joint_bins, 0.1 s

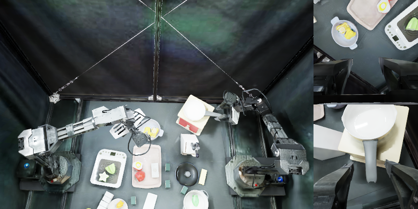R joints -92 -10 40 53 65 -99, 282 -318 168, 10 72 -69, 96 -25 -12, 51. L joints 19 3 -13 4 94 68, 150 110 282, 9 -4 -99, -64 76 -9, 46. Camera -207 8 1260, 44 -1 -90, 2 -100 2

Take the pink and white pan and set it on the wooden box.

124 124 123 124 137 133 189 128 128 128 128 128 128 166
